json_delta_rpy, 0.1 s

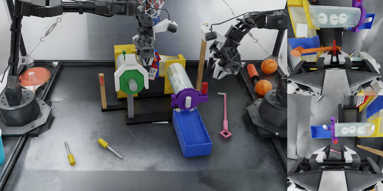R 10 -203 192, -7 42 -90, 99 15 0, 38. L 87 5 182, -12 -14 -98, -98 -13 14, 6. Camera -830 7 729, 81 1 -59, 1 -100 0

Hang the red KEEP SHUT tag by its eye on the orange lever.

{"right": {"grip": 0.49}, "left": {"position": {"x": -0.5, "y": 0.1, "z": 0.2}, "grip": 0.00}}
